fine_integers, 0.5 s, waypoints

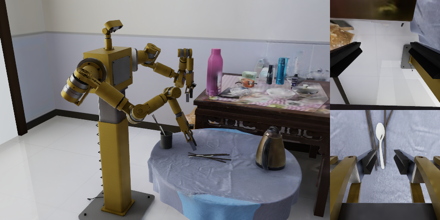R 545 -67 83, 41 11 -90, 23 -97 -1, 38. L 350 492 182, 1 0 -100, 1 -100 0, 91. Camera 945 -1673 920, -32 88 -34, 94 35 0
54497,-6719,8322,-29838,-3411,-6701,3803,35042,49179,18242,31404,190,127,9100

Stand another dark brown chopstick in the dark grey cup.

54379,-6758,7221,-29851,-3459,-6654,3777,35042,49175,18241,31403,189,126,9100
